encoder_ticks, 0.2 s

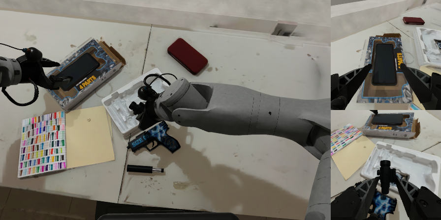R joints -21 -57 -7 -105 91 42 -23, 387 73 69, 23 47 -85, 83 -56 -8, 44. L joints 45 -30 -35 -62 -39 19 -51, 530 347 81, 44 -49 -75, -72 -70 4, 82. Camera 107 0 806, 36 0 -93, 0 -100 0
1804,1396,1967,857,3085,2522,1786,44,2564,1706,1651,1346,1602,2265,1465,82

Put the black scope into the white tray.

1877,1282,1914,942,3103,2524,1807,23,2564,1706,1651,1346,1602,2265,1465,82
